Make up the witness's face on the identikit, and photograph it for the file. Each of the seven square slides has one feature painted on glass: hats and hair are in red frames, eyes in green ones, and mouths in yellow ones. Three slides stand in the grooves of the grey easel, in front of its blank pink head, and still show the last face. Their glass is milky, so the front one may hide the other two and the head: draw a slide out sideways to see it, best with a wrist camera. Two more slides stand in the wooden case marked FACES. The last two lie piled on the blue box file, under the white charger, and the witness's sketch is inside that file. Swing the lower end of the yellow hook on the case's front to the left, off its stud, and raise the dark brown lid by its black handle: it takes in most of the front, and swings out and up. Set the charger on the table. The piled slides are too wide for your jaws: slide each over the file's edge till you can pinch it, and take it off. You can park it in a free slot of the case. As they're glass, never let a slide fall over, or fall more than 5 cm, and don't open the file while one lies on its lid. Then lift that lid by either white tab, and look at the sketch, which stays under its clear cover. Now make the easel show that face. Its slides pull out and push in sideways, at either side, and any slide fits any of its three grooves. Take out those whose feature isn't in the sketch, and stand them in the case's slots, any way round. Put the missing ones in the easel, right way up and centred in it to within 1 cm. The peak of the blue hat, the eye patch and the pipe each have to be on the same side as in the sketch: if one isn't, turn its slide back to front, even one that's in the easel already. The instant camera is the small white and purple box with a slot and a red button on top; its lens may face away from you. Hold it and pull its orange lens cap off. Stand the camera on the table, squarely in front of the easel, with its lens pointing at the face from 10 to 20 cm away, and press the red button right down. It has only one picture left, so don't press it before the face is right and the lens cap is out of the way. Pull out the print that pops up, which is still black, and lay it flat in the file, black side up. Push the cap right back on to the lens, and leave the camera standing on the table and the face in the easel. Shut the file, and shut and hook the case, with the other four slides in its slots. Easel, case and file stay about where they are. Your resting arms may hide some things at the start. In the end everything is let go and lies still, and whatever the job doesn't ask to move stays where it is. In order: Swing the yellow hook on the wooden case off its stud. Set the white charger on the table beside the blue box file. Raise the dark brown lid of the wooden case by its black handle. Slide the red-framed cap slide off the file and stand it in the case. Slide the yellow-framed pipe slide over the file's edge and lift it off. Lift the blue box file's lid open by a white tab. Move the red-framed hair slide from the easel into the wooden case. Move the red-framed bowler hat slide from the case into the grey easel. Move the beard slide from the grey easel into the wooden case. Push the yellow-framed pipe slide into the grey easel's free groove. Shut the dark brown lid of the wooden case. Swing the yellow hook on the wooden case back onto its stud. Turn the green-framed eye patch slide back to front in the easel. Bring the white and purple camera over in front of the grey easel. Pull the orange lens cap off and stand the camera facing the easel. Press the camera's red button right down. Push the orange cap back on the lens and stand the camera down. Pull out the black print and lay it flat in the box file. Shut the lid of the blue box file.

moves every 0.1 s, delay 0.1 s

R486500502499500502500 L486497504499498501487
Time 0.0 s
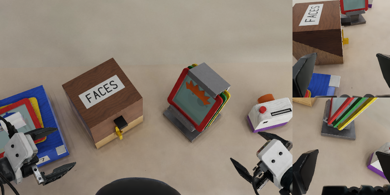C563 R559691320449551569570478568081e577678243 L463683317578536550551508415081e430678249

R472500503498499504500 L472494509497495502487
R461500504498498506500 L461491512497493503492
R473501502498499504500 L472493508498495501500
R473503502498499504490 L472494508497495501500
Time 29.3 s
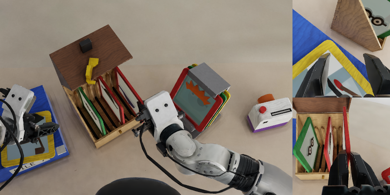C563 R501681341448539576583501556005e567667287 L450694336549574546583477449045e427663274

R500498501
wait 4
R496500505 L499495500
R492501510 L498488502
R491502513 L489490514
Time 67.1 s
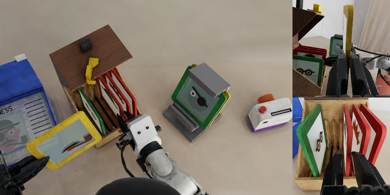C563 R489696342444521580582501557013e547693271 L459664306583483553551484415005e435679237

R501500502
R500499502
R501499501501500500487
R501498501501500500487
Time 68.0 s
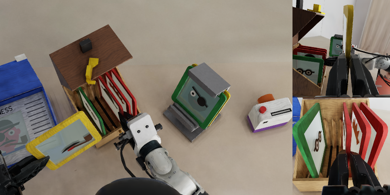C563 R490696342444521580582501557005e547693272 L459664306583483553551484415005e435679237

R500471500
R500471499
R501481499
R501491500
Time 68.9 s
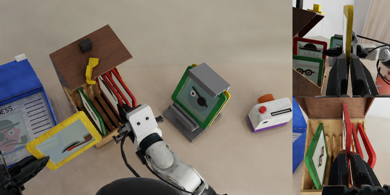C563 R490686342444521580582501557005e548692273 L459664306583483553551484415005e435679237

R517501475501500501497
R522500466
R515499474
R512498473503499502497
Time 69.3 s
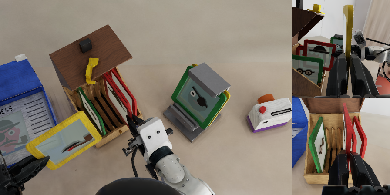C563 R496686334445520581583501556005e553693266 L459664306583483553551484415005e435679237

R516502470504500502497
R520503464505500503497
R512497476505499503497
R509495479504498503497
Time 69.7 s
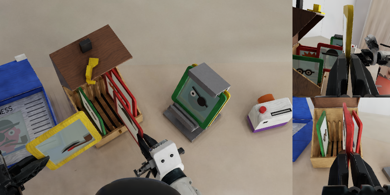C563 R502688323445516582583501556005e560693255 L459664306583483553551484415005e435679237

R511498478503499502497
R516502474502499502497
R517500474503499503497
R518497483500497504497
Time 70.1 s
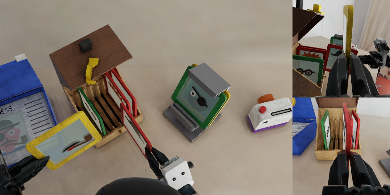C563 R507689315443514581582502557005e565690246 L459664306583483553551484415005e435679237

R521495493497496504497
R525495502493495504497
R531498505491496504497
R537498506490495506497
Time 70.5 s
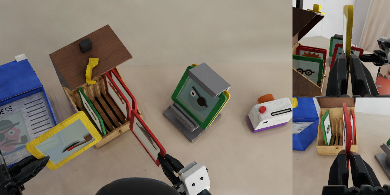C563 R515687314438515577578507562005e572683242 L459664306583483553551484415005e435679237

R542500506490495507497e524469496
R535499506492496506497e518474498
R535497504493497507497
R538498501493497507497
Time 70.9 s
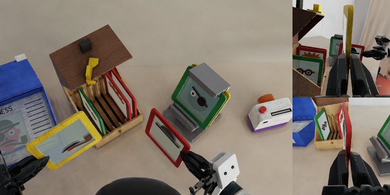C563 R526687315431518570573520566005e578674240 L459664306583483553551484415005e435679237

R545500499493497506497
R546497498494497507497
R545497497495497506497
R543497498495498505497
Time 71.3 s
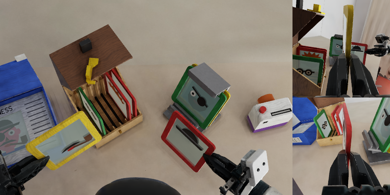C563 R540687313425517564566531568005e581669238 L459664306583483553551484415005e435679237

R542498498495500504497
R541499500495501503497
R540500501494502502497
R538501505495504501497
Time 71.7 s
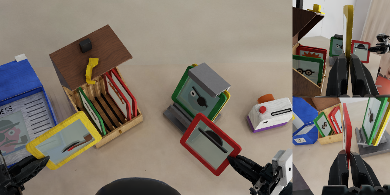C563 R552686312423516562563538568005e582665239 L459664306583483553551484415005e435679237

R535500507496505501497
R530500508496505500497
R526500506496504500497
R522501504497503500497
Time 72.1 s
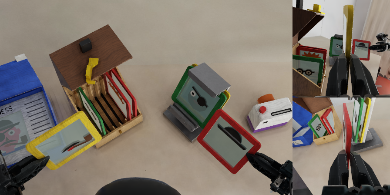C563 R561686315425517564565542564005e583664241 L459664306583483553551484415005e435679237

R516501502497503500497
R509502503498502499497
R503501505
R501501506
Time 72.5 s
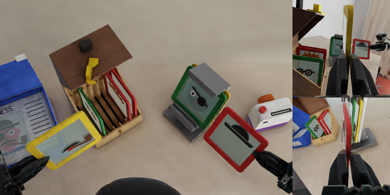C563 R562686316425517564564543564005e583664243 L459664306583483553551484415005e435679237

R501502506498502498497
R499501505
R500501505
R502501503
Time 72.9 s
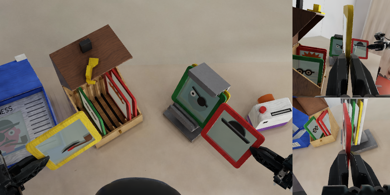C563 R561686318426518565565543563005e583665244 L459664306583483553551484415005e435679237

R504501501
R506501500
R505501500
R506501500
R506501500
R505500500
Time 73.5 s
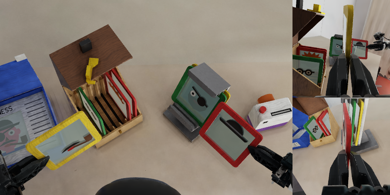C563 R561686318426518565565543562005e583665244 L459664306583483553551484415005e435679237

R504499500
R502498501
R502499501
hold
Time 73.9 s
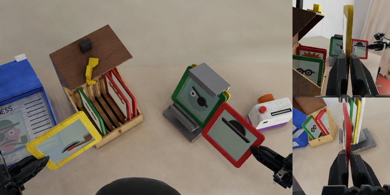C563 R562687318427519565566543561005e583664244 L459664306583483553551484415005e435679237

hold
hold
hold
R497500503
R495501506500501501497
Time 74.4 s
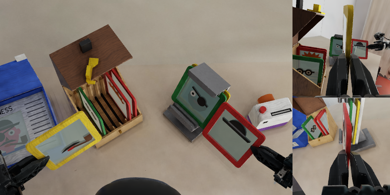C563 R562686319427519566566542562005e583665245 L459664306583483553551484415005e435679237

R492502508
R489504508
R488504509
R488504509
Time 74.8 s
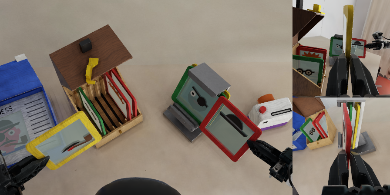C563 R559686322428518567567542561005e583666247 L459664306583483553551484415005e435679237

R488504509
R488503509
R486503512
R484502515
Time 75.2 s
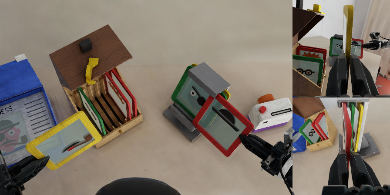C563 R555686326427519566566544561005e583667250 L459664306583483553551484415005e435679237

R483501516
R484501516
R483501516
R483501516
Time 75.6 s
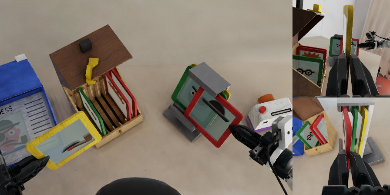C563 R550686332427519566566543561005e582670255 L459664306583483553551484415005e435679237

R484502515
R486502514
R488501512
R492501507
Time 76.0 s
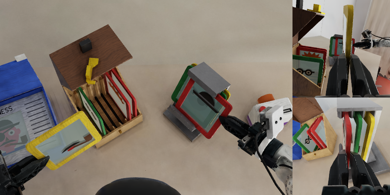C563 R546686336427519566566544561005e581672259 L459664306583483553551484415005e435679237

R493501506
R493501506
R492501507
R492501507
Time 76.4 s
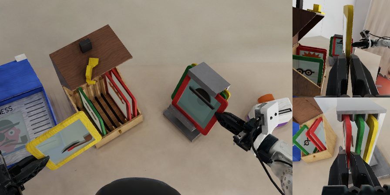C563 R544686338427519566566544561005e580673261 L459664306583483553551484415005e435679237

R492501507
R493501506
R495501504
R496501502
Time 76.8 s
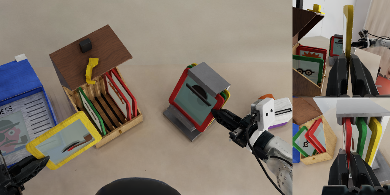C563 R542686340427519566566544561005e579673263 L459664306583483553551484415005e435679237

R497501502
R497501502
R497501501
R497501501
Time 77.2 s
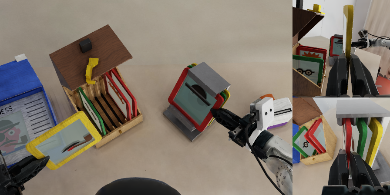C563 R542686340427519566566544561005e579673263 L459664306583483553551484415005e435679237

R498501501
hold
hold
hold
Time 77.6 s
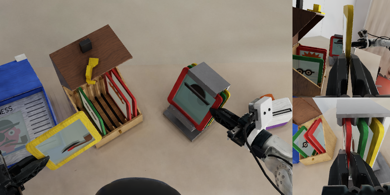C563 R542687341427519566566543561005e579674263 L459664306583483553551484415005e435679237

hold
R500500500501500500514
R500500500501500500508
R504500495
R509500491
R511500488
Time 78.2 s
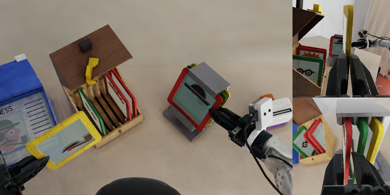C563 R543688339428520566567543560012e579673262 L459664306583483553551484415005e435679237

R511495488
R517495484500498500500
R523495480
R519496494497496497500
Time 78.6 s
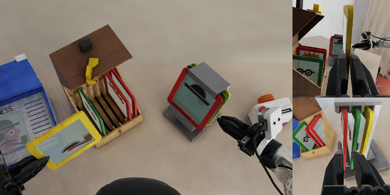C563 R548688333427521565567543561012e581671260 L459664306583483553551484415005e435679237

R513497509496495495500
R511500520491493491500
R512509520486493488500
R511510512488496491500
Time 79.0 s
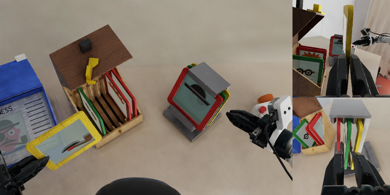C563 R551684340424529558564540565012e581667265 L459664306583483553551484415005e435679237

R509513502491500495500
R504511496495500499500
R502504498
R501502498
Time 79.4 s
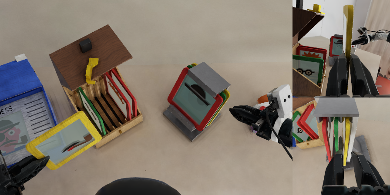C563 R554687341425536555566542562012e580665269 L459664306583483553551484415005e435679237

hold
hold
hold
hold
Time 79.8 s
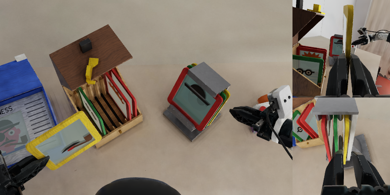C563 R554687340425537555566543562012e580665270 L459664306583483553551484415005e435679237

R496500504
R492500508
R490500512
R490503512
R490503512
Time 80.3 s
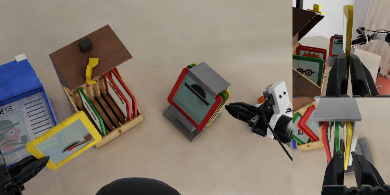C563 R550687344424536554565543563012e579665272 L459664306583483553551484415005e435679237

R490502511
R494502507
R497502504
R498501502
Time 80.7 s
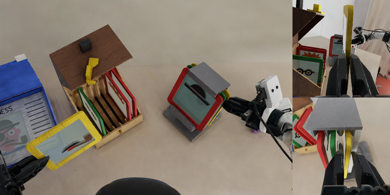C563 R548688346425536555566543562012e577666275 L459664306583483553551484415005e435679237

R498500501
R499499501500499500488
R498499501501499500488
hold
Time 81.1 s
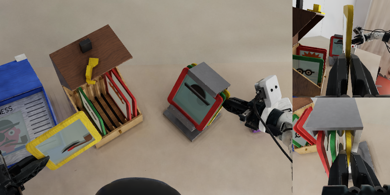C563 R548688346424536554565543562005e577666275 L459664306583483553551484415005e435679237

hold
hold
R505500495
R510500491
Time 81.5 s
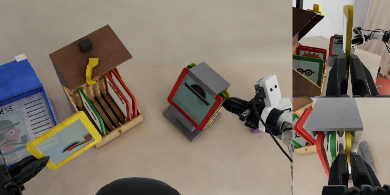C563 R548688346424536554565542563005e577666275 L459664306583483553551484415005e435679237

R512500488
R509500492
R507499493
R507499493
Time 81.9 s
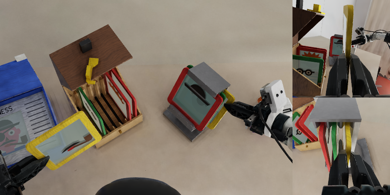C563 R551688343424536554565542563005e579666272 L459664306583483553551484415005e435679237

R508499492
R508499493
R508499493
R507499493
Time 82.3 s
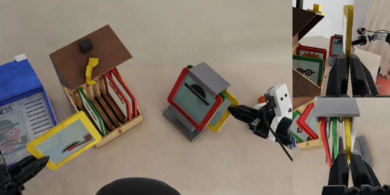C563 R553688341424536554565542563005e580665270 L459664306583483553551484415005e435679237

R505499496
R503499498
R503499499
R502499499
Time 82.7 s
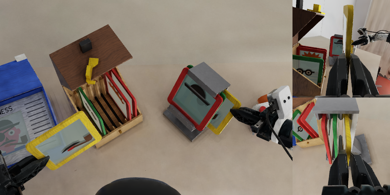C563 R553688340424536554565542563005e580665270 L459664306583483553551484415005e435679237

R502499499
R502499499
hold
hold
